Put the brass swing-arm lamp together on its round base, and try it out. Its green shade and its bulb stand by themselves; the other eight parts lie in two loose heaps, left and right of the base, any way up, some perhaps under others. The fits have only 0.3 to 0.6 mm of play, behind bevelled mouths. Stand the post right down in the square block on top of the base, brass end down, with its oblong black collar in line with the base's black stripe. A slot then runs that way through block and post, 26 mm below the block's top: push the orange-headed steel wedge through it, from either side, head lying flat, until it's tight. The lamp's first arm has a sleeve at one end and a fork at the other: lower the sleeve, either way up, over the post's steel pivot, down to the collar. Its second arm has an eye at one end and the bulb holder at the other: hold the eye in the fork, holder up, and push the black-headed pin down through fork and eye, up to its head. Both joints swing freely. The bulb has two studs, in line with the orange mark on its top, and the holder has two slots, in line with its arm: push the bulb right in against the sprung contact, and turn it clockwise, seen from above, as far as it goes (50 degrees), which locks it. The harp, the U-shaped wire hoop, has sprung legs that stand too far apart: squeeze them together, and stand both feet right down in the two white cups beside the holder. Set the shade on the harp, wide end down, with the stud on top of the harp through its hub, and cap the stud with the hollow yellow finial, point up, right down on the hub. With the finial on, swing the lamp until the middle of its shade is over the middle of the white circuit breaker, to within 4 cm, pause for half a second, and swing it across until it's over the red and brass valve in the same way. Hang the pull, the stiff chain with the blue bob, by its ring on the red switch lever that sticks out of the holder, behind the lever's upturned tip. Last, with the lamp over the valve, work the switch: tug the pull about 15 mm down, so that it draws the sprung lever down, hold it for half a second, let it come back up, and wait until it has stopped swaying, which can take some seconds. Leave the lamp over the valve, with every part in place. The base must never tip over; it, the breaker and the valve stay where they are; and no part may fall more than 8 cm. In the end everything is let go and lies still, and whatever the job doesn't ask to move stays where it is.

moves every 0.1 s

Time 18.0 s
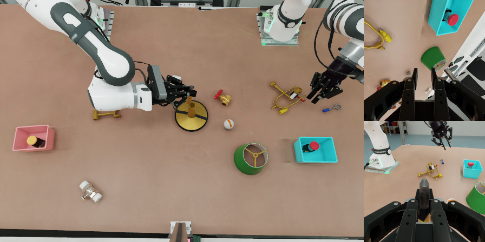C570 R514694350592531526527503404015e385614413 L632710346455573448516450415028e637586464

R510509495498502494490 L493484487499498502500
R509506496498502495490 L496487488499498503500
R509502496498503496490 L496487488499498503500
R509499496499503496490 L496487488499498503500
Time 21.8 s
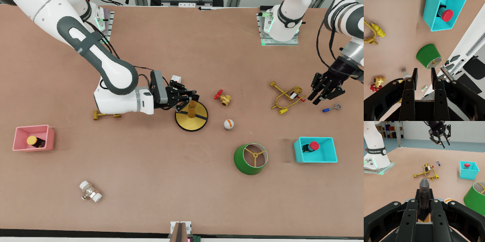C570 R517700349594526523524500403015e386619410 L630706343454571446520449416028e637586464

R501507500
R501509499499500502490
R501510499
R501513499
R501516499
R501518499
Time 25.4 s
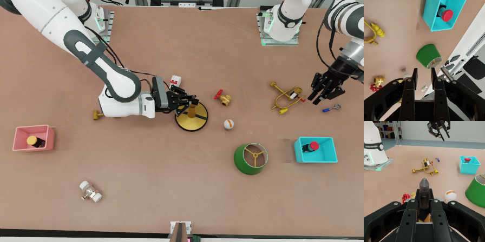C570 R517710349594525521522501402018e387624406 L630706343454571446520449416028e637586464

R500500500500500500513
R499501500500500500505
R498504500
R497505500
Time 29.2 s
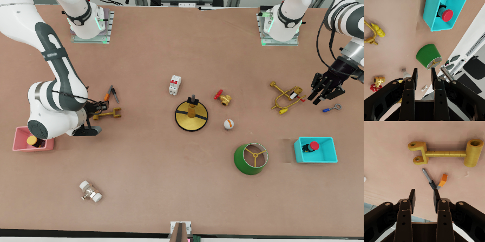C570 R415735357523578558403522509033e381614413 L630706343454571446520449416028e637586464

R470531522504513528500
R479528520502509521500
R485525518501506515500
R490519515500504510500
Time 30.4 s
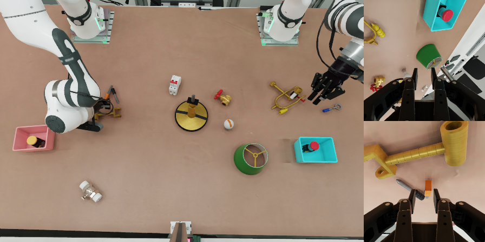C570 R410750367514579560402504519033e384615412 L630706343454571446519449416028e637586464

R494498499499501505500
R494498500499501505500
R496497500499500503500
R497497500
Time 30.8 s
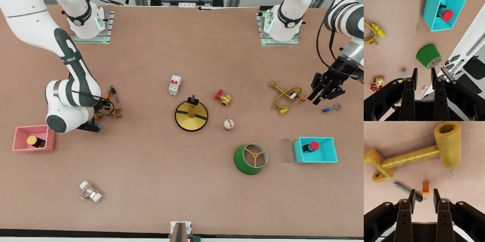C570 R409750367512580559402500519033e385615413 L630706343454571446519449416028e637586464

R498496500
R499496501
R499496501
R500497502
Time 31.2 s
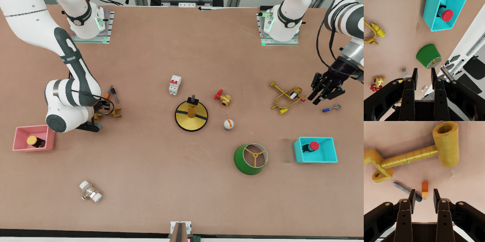C570 R409749366511580559402500519033e385614413 L630706343454571446519449416028e637586464

R500498502
hold
hold
hold
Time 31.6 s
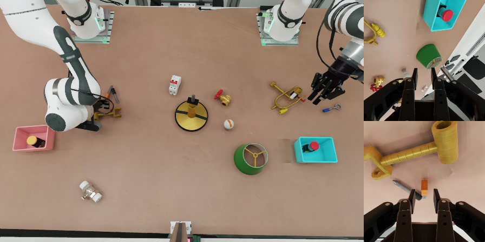C570 R409749367511580559402500519033e385614414 L630706343454571446519449416028e637586464

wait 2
R501503500
R502506502
R502508503
R503509504
R504509504
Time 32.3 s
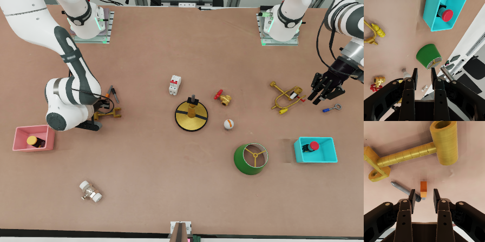C570 R408750368511580559402500519033e385614414 L630706343454571446519449416028e637586464

R504510504
R505511505
R504510504
R505511504
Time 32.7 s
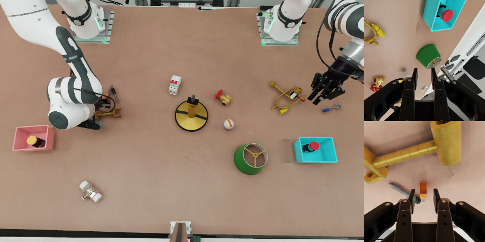C570 R409752370511580558402499519033e385614414 L630706343454571446519449416028e637586464

R505511504
R505511504
R505511504
R505512504
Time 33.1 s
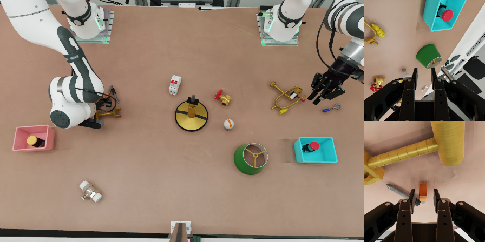C570 R409754371511581558402499519033e386614414 L630706343454571446519449416028e637586464

R505512503
R505511503
R505511501
R506511500
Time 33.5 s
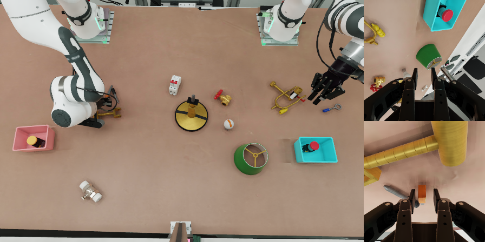C570 R409755372510581558402499519033e386614414 L630706343454571446519449416028e637586464

R506511499
R506512498
R505513498
R505514498
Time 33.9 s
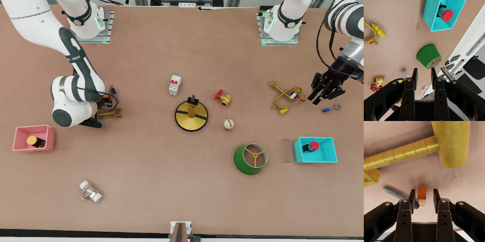C570 R409756372510581558402499519033e386614413 L630706343454571446519449416028e637586464

R505514498
R506513498
R506513498
R506513497
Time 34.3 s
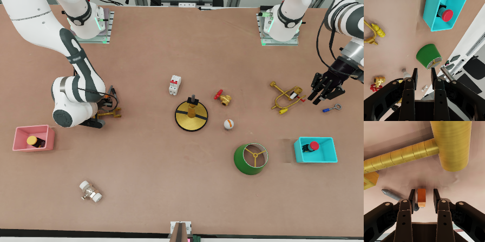C570 R409757373510581558402499519033e386614413 L630706343454571446519449416028e637586464

R500500500500500500500
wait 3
R503498499501500499500
R506496497501500498500
R506496497
R506496497
R506497498
R506498498
R505498498
R505498498
R504498498501501498466
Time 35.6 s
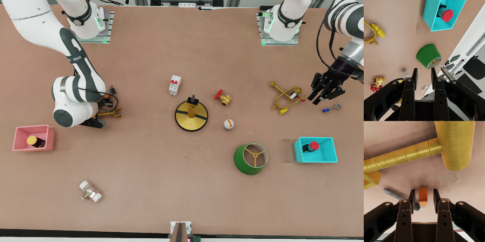C570 R409756372510581558402499519032e386614413 L630706343454571446519449416028e637586464

R504498498501501498466
R504499498501501498468
R503500499501501498483
R503501499501501498487
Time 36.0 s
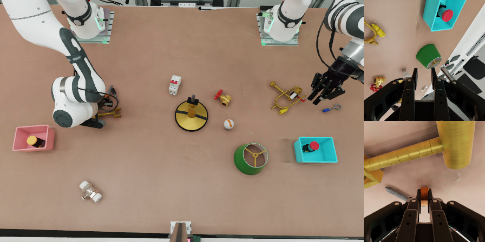C570 R410756372511580558402499519013e386614413 L630706343454571446519449416028e637586464

R503502499501501499487
R502502499501501499487
R501503499
R500503499
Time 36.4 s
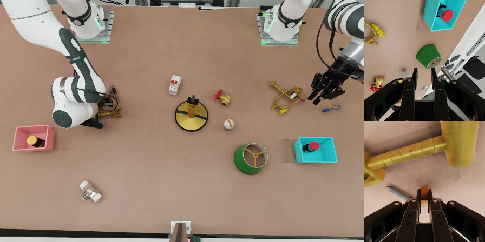C570 R410755372512580559402500520013e386614413 L630706343454571446519449416028e637586464

R499504499
R499503499
R500499500
R501493500
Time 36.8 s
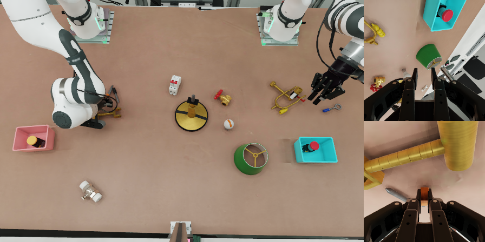C570 R410756372512580559402500520013e386615413 L630706343454571447520449416028e637586464

R501485500
R501479500
R500474500
R499471501
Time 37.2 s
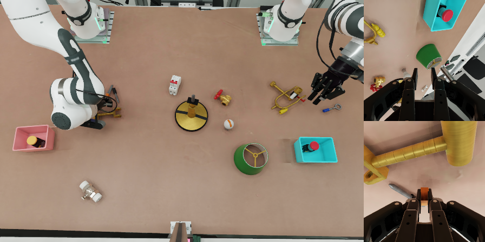C570 R411753371512579560402500519013e386615413 L630706343454571447520449416028e637586464

R499475503
R498480504
R498486505
R497490506
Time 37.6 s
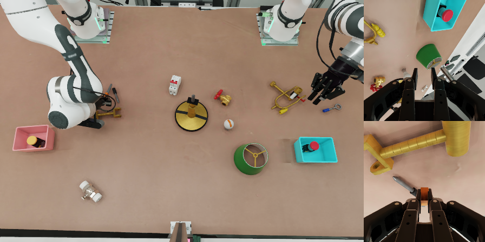C570 R411749370513579560402501519013e385613414 L630706343454571447520449416028e637586464

R497492506
R497492506
R497492506
R497493506
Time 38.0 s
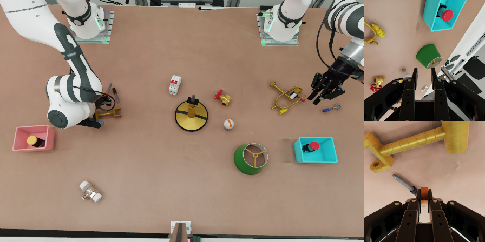C570 R411748371513579560402501519013e385612415 L630706343454571447520449416028e637586464

R498495505
R498498503
hold
R499503499
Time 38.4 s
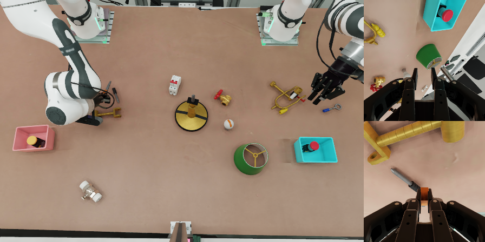C570 R410746373513579559402500520013e385610417 L630706343454571447520449416028e637586464

R499505497
R500504497
R500504497
R500503498
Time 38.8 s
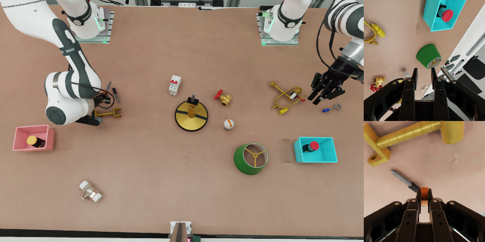C570 R410747372513580559402500520013e385610417 L630706343454571447520449416028e637586464

R500503498
R500503499
R500503499
R500503499
R499503499
R499503499
R499502499
R499501498
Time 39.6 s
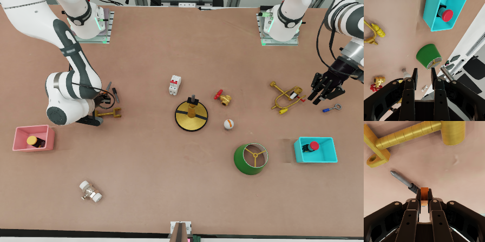C570 R410747373512580559402500520013e385610417 L630706343454571447520449416028e637586464

R499500498
R500499498
R500499498
R501499498
R501499498
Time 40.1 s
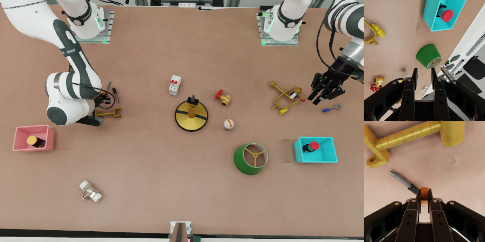C570 R410747372512580559402500520013e385610417 L630706343454571447520449416028e637586464

hold
hold
hold
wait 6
R507497499501503500490
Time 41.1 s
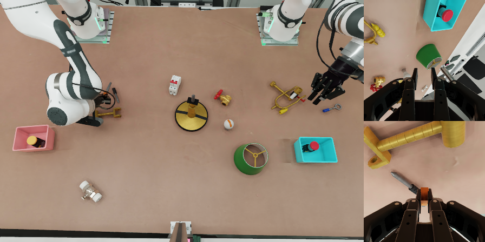C570 R410747372512580559402500520013e385611416 L630706343454571446520449416028e637586464

R515495498503507501490
R530489495506516502490
R543485493509523502490
R554481490513531502490
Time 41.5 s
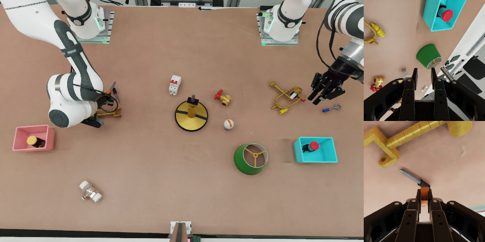C570 R417744371516577561406493533013e386612416 L630706343454571447520449416028e637586464

R559478489515535503490
R558477488518537504490
R556477488520537504490
R554477488522536504490
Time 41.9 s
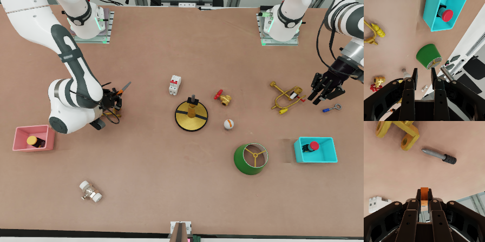C570 R432737369533568565424478561013e387615413 L630706343454571447520449416028e637586464

R552477488523536504490
R550477487524535504490
R549477487526534504490
R547477487527532504490
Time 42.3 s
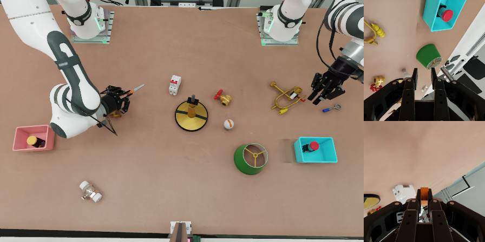C570 R447730367552554567454452575013e387618410 L630706343454571447520449416028e637586464

R545478486529532504490
R544479485530530504490
R543480485531529503490
R543482485533528503490
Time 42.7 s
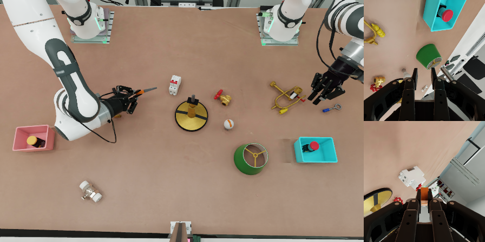C570 R458726366564541565476430567013e388622408 L630706343454571447520449416028e637586464

R542483484534527502490
R542485483535525502490
R541486482536524502490
R543490481537522501490
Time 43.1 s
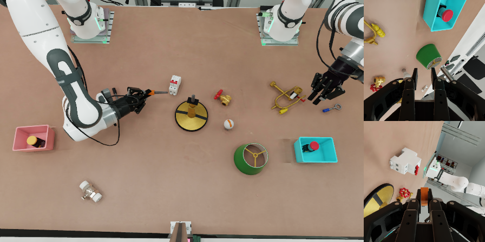C570 R470723364576523561494409542013e388626405 L630706343454571447520449416028e637586464

R545494480538521501490
R543501479534518500490
R541507479530515499490
R534512479521512498490
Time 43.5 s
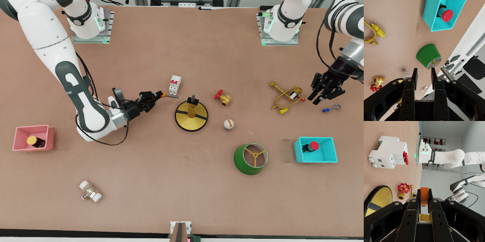C570 R482724362583507555502401510013e390634401 L630706343454571447520449416028e637586464

R528515479514510498490
R522514479508508498490
R518513480504507498490
R516510481502506498490
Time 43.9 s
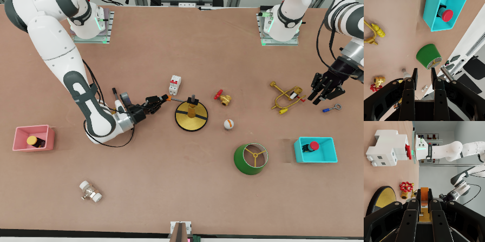C570 R487730361585502553501400501013e392642399 L630706343454571447520449416028e637586464

R515509482501506498490
R513505483501506498490
R510502485500507499490
R508499485500507499490
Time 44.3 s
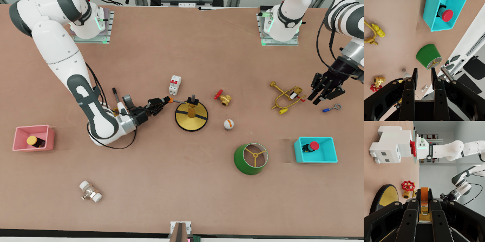C570 R488732360585501553501400501013e392645398 L630706343454571447520449416028e637586464

R507497486500507499490
R507497486500506499490
R507497487501506499490
R505497490500505499490
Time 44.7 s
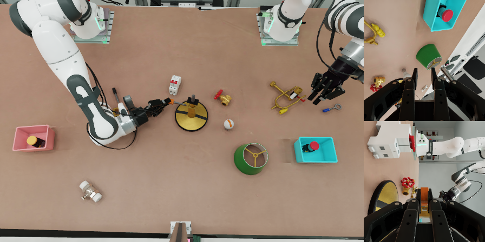C570 R489732358586501551501400500013e392646398 L630706343454571447520449416028e637586464

R503498494500504499490
R502499497
hold
hold
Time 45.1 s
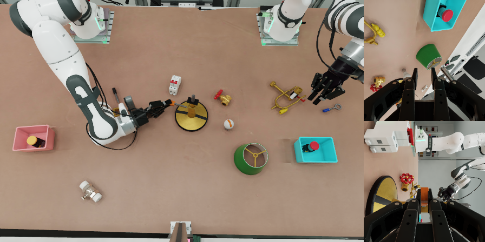C570 R490731356588500548500400500013e392646398 L630706343454571447520449416028e637586464

R499500502
R499500502
R499500502
R499500502
R499500502
R499500502
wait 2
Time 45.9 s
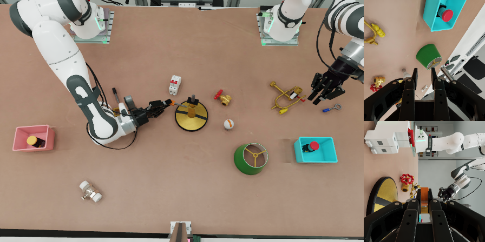C570 R490732357588500548500400500013e392646398 L630706343454571447520449416028e637586464

hold
hold
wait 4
L493494501500500500494
L486488502500500500494
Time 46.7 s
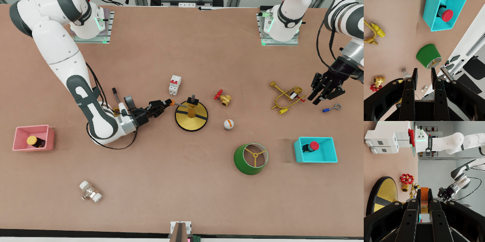C570 R490732357588500548500400501013e392645398 L630706343454571447520450416025e636586465

L473477505500500499489
L461466509500500499495
L444454515499500499489
L432446521498501499494
